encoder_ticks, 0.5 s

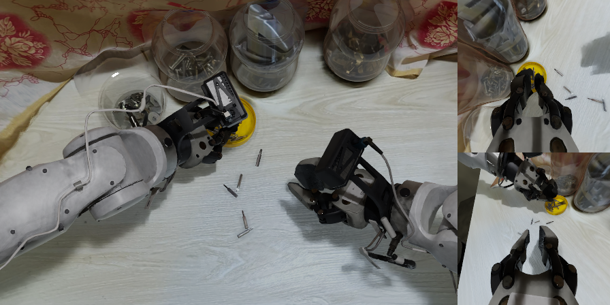R joints 2 -55 -44 -76 -11 -33 -20, 441 -47 108, 12 89 -43, 95 -23 -22, 18. L joints 53 -60 -33 -83 59 -1 -25, 515 73 57, 63 -48 -61, -70 -69 -18, 3. Camera 188 -17 1036, 28 8 -96, 26 -97 0
2072,1421,1547,1181,1920,1675,1820,18,2646,1369,1677,1104,2722,2035,1763,3

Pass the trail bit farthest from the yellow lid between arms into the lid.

2100,1435,1541,1112,2030,1766,1925,17,2641,1315,1695,1130,2769,2134,1695,0
